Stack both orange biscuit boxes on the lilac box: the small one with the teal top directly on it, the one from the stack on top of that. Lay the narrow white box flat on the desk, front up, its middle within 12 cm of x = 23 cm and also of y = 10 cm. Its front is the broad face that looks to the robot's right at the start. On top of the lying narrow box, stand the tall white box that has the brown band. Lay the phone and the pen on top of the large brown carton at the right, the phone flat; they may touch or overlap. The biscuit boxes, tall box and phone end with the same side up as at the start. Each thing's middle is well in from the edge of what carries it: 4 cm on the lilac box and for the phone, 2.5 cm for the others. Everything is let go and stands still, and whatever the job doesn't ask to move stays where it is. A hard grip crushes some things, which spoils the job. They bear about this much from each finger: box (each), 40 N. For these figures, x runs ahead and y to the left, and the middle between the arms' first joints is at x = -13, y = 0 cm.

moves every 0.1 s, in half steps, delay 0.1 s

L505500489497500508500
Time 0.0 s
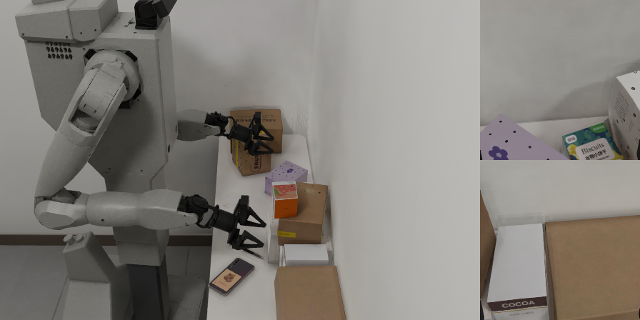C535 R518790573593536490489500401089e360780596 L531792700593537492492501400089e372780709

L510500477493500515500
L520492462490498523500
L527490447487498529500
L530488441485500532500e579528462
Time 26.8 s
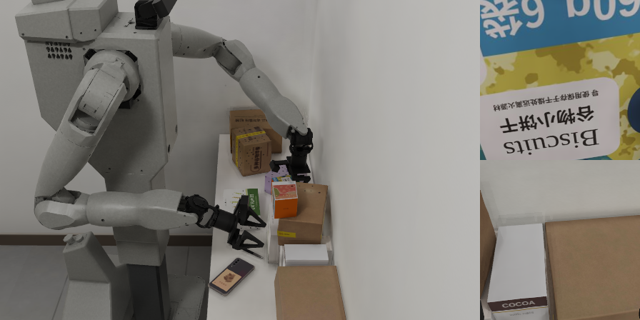C535 R518790573593536490489500401089e360780596 L552826685497600504479495598071e489734761

L488464519500462500500
L493466531500462500500
L495472545500462500500
L495478553502462500500e467496535
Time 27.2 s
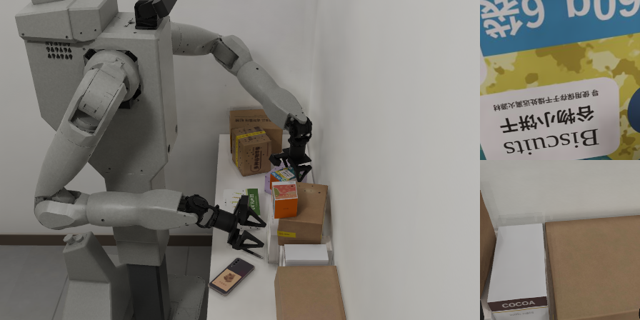C535 R518790573593536490489500401089e360780596 L550818688496600503454496589071e486732766

L494482563502462500500e462496540
L491488569500462502500
L490494577500462502500
L494494583502462500500
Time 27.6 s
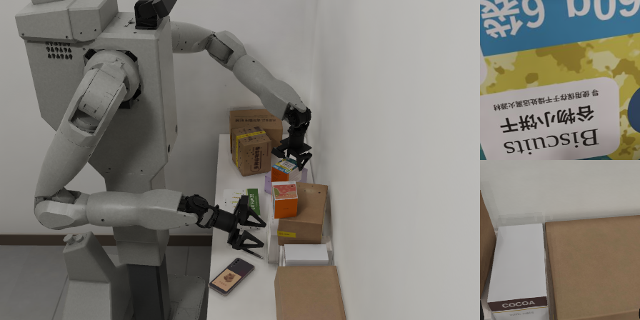C535 R518790573593536490489500401089e360780596 L550814699495600502433495574071e480730773

L500494554500476500500
L499498552500478500500
L498500559500472500500
L501498550500476498500
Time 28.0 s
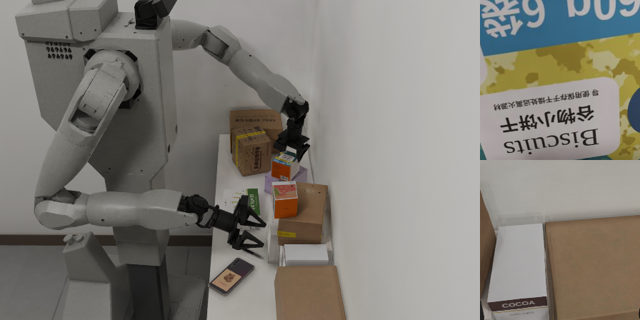C535 R518790573593536490489500401089e360780596 L549814711494600501420495560071e474727779

L497506565502476500500
L498512562500474500500
L499510552500476500500
L498518544500480500500
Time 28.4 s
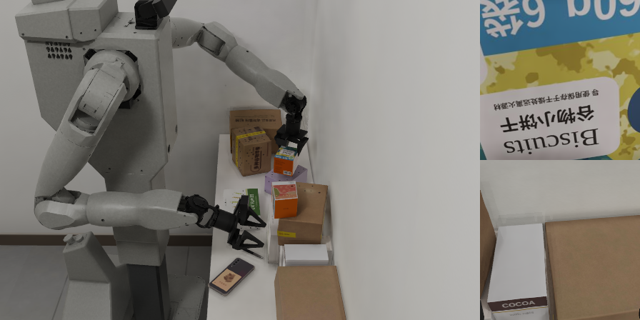C535 R518790573593536490489500401089e360780596 L548815722494600500411495545071e470726784

L501524532500484500500
L500526522500486500500
L500522516500488500500e488516499
L499514510500492500500e490514499
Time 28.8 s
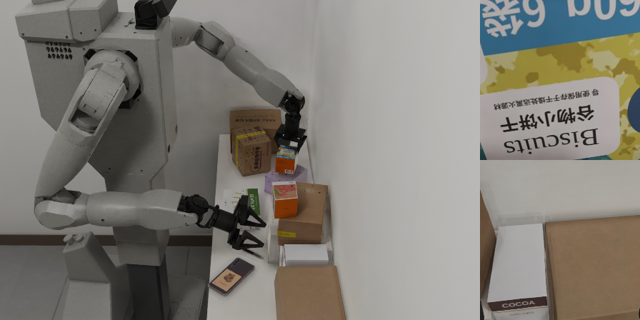C535 R518790573593536490489500401089e360780596 L548819728494600500406495535071e467726785

L498516504
L496520500
L502516498
L504516496
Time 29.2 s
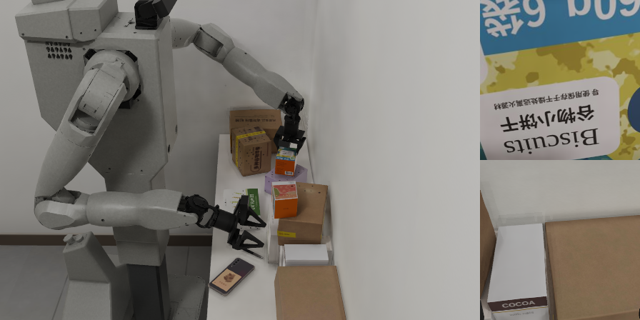C535 R518790573593536490489500401089e360780596 L548821730494600500405494532071e466728785

L502516498
L502510498500498500520
L502504498498500500520
L502502498498500498514
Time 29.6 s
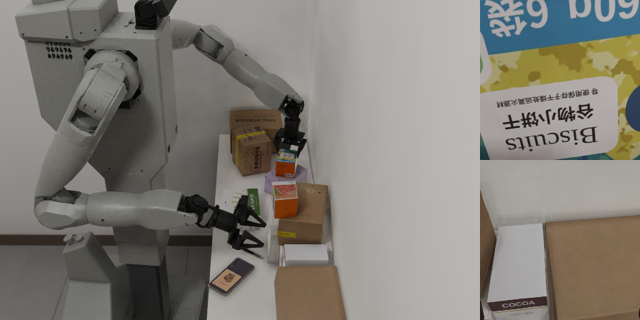C535 R518790573593536490489500401089e360780596 L548823730494600500405494532082e466729784

hold
hold
hold
hold
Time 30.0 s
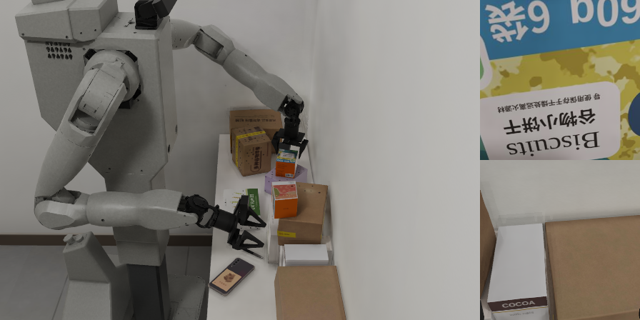C535 R518790573593536490489500401089e360780596 L548824729495600499405495532089e466729784

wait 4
L502476500
L504452500502500500500
L508430499
L516420498
L509412471494494499500
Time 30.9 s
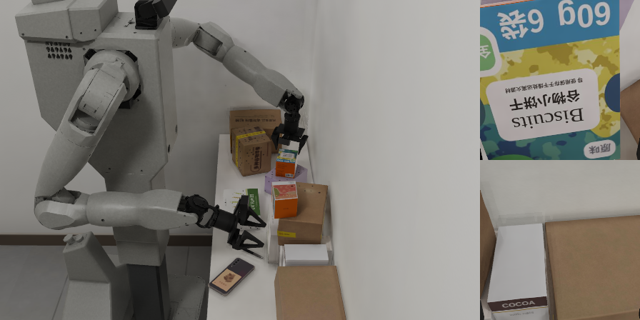C535 R518790573593536490489500401089e360780596 L548816728494600500405494532089e466726786

L498414444486490503500
L490422419482490504500
L489432409482490502500
L485448413484492502500
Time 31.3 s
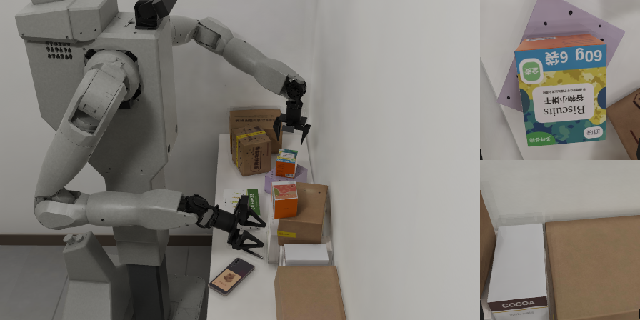C535 R518790573593536490489500401089e360780596 L548800718493599490403496525089e467723787

L486460423486494503500e509518485
L489464431488494503500e509522485
L489482455492496503500
L483488453492498503500
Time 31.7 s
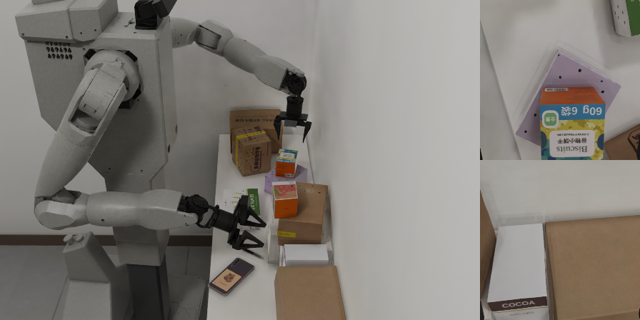C535 R518790573593536490489500401089e360780596 L547790703494598480402498521089e469725785

L482480444490496503500
L485470429488494501500
L493478448492496501500
L493480452492496501500
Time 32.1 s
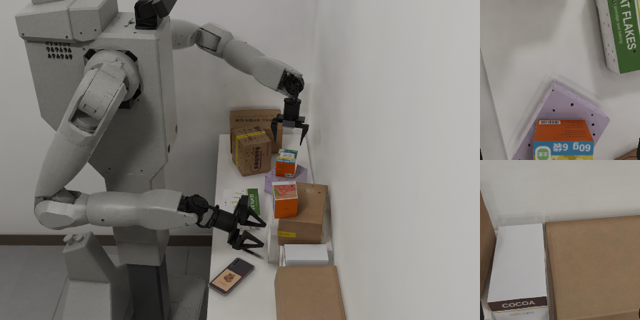C535 R518790573593536490489500401089e360780596 L544786693492596474402497517089e470727783

L492474444490494501500
L489468431488494501500
L491478449492498499500
L489482449492498501500
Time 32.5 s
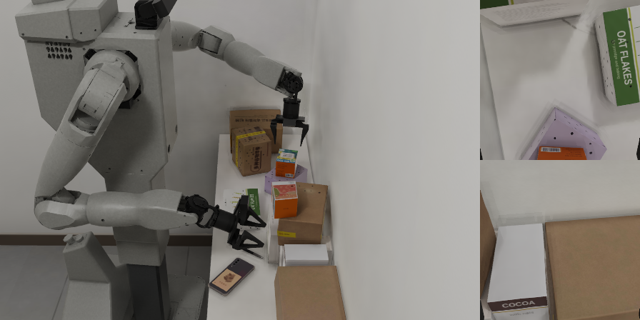C535 R518790573593536490489500401089e360780596 L543781683493594467401498514089e472729780

L488478443490494501500
L487472429486492501500
L487480447490498501500
L487486451492498501500
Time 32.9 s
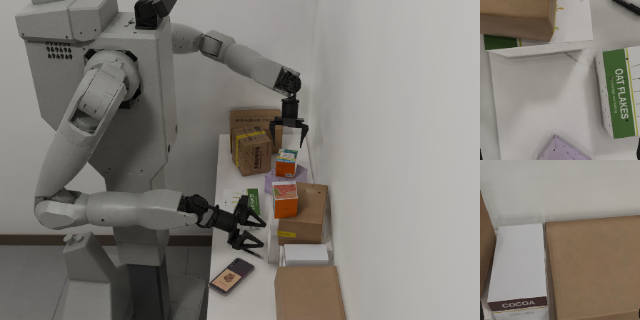C535 R518790573593536490489500401089e360780596 L541776672494592460400498510089e474732777

L490482443490494499500
L487476429486492499500
L484482445490498501500
L485488449492498503500
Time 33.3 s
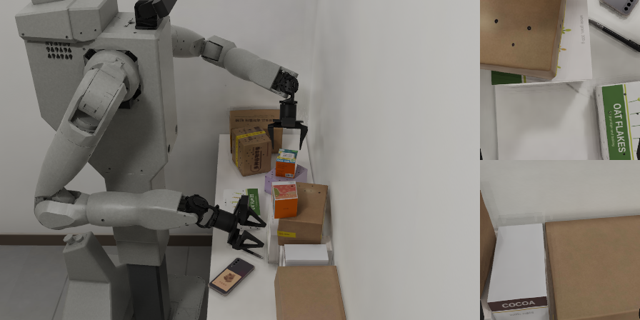C535 R518790573593536490489500401089e360780596 L539772661497589454400499506089e475737773

L490482441490494501500
L488476425488492499500
L484484443490498501500
L485488447490498501500
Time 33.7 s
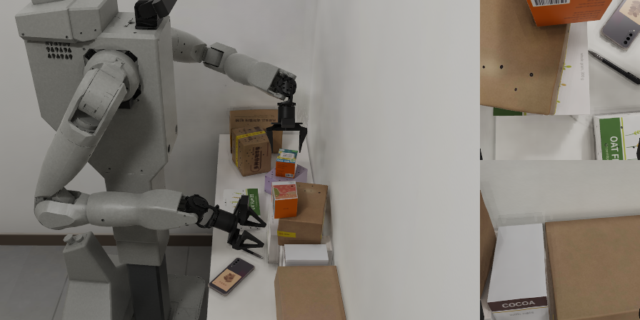C535 R518790573593536490489500401089e360780596 L538768651499586448400500501089e477742767

L490488441490494499500
L488484425488492499500
L482488442490500501500
L485500451492500501500e510512477
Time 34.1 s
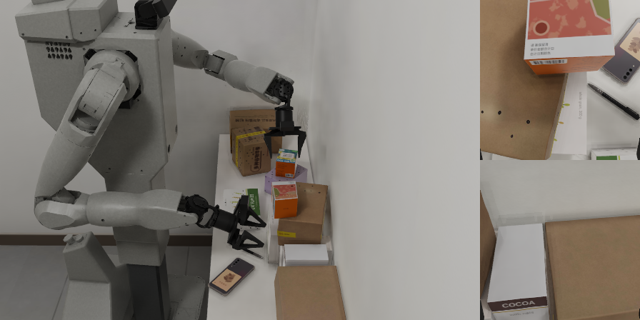C535 R518790573593536490489500401089e360780596 L535767639500581442400499498089e479746761

L507498455491494495500e505518473
L499506446490494499500
L485514451492498503500
L491510467
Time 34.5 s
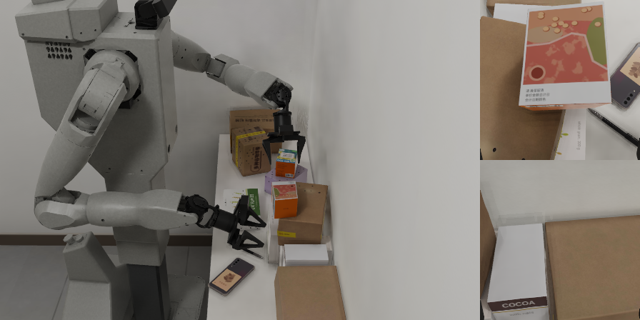C535 R518790573593536490489500401089e360780596 L536766631504578437400501494089e480749757

L496514478
L501514486
L507510489
L503510488
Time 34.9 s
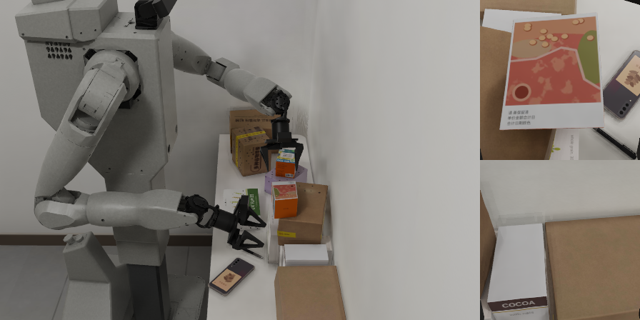C535 R518790573593536490489500401089e360780596 L534770627503577437400499494089e480751754

L501512488e510492499
L501512488e512488501
L501510490
L510500497
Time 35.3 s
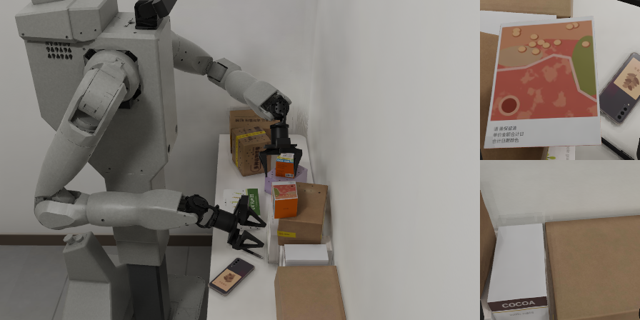C535 R518790573593536490489500401089e360780596 L533773624502577437400498494089e481750753

L508500497
Le506490503
L502498498e506490503
L502496500
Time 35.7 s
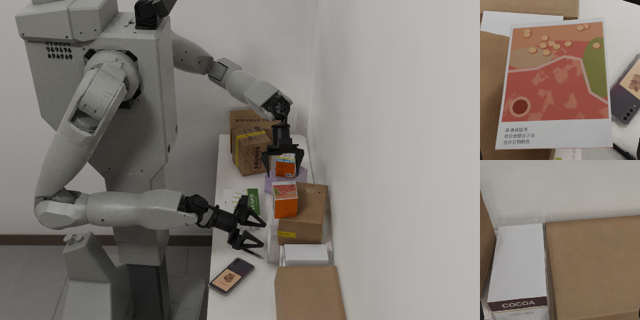C535 R518790573593536490489500401089e360780596 L534773624503577437400499494089e482750753

L504496504
hold
hold
hold
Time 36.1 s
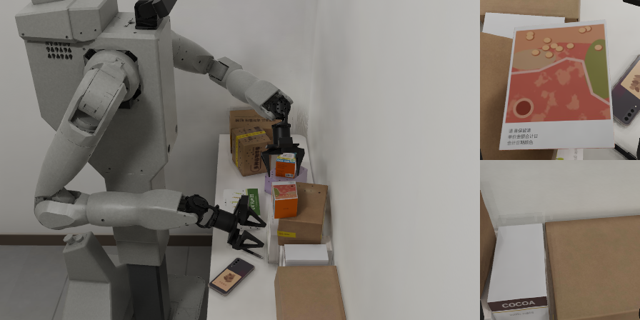C535 R518790573593536490489500401089e360780596 L535773624504577437400500494089e483750753

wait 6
L502516482
L503530466498498500500
L503542453
L497544450
L496544458e511508473
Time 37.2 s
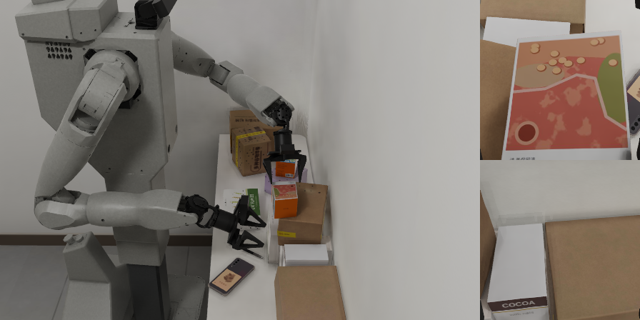C535 R518790573593536490489500401089e360780596 L536778619505577436400500493089e483752749

L501536466e514500480
L501526474
L514514476
L504508481498500498495
